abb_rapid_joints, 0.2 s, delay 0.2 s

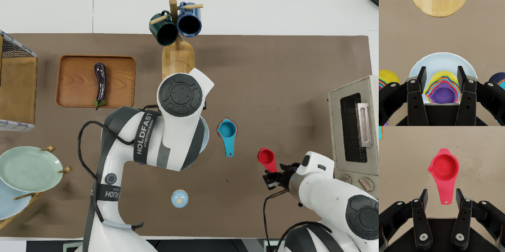R joints 19 -22 -4 -159 -6 145 -1, 383 -303 74, 12 2 -99, 37 -93 3, 54. L joints 91 -46 -112 -87 -40 113 -19, 591 17 123, 14 3 -99, 8 -100 -1, 50. Camera 461 -5 753, 11 0 -99, 0 -100 0
T_ROB_R: MoveAbsJ [18.7,-22.4,-4.0,-159.3,-6.0,144.6,-0.7], vmax, fine, tool0;
T_ROB_R: g_MoveTo 53.9;
T_ROB_L: MoveAbsJ [91.0,-46.4,-112.3,-87.0,-40.0,112.9,-19.0], vmax, fine, tool0;
T_ROB_L: g_MoveTo 50.0;

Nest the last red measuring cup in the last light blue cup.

T_ROB_R: MoveAbsJ [19.1,-25.7,-7.4,-163.0,-4.8,145.7,-7.4], vmax, fine, tool0;
T_ROB_R: g_MoveTo 53.6;
T_ROB_L: g_MoveTo 49.4;
